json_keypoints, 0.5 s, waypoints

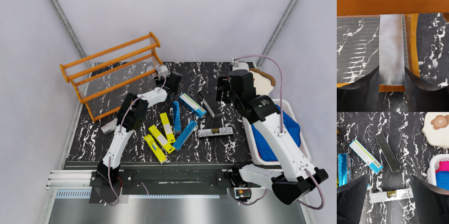R 302 -219 303, 84 0 -54, -1 -100 -1, 68. L 555 86 50, 82 44 -38, 48 -88 0, 35. Camera -170 9 941, 51 2 -86, 1 -100 -2
{"right": {"points": [200.6, -219.0, 368.0, 302.1, -175.3, 303.7, 301.3, -263.4, 303.0]}, "left": {"points": [457.2, 33.2, 94.8, 568.2, 61.7, 49.7, 541.9, 110.3, 49.6]}}

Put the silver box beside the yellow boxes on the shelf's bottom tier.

{"right": {"points": [200.5, -219.0, 368.1, 302.0, -175.3, 304.0, 301.3, -263.0, 303.2]}, "left": {"points": [453.6, 34.9, 112.0, 566.8, 59.3, 64.8, 532.6, 120.7, 66.9]}}
